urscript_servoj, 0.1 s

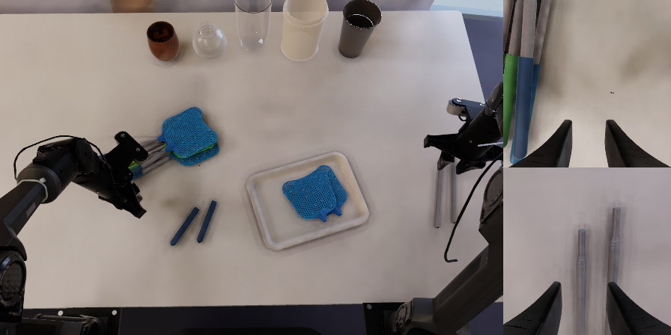R joints -21 117 -80 0 65 -11, 330 -442 47, -11 3 -99, -22 -97 -1, 33. L joints -4 93 -47 -17 46 53, 268 235 56, 5 -18 -98, -71 -70 9, 26. Camera 2 -7 858, 38 -1 -93, -1 -100 0
servoj([-0.3655, 2.0456, -1.3930, 0.0003, 1.1341, -0.1879]) # right
rq_move(171) # right
servoj([-0.0757, 1.6202, -0.8170, -0.2908, 0.7976, 0.9195]) # left
rq_move(189) # left

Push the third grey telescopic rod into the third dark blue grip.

rq_move(168) # right
servoj([-0.4771, 1.4388, -0.5811, -0.0972, 0.5297, 0.2327]) # left
rq_move(171) # left
